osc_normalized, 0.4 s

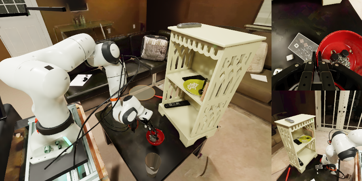R 521 -24 98, 42 -32 -85, -41 -90 13, 8. Camera 101 -499 915, 40 70 -59, 86 -51 -2

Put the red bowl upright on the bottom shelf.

[0.562, -0.105, 0.268, 0.009, 0.005, 0.250, 1.00]
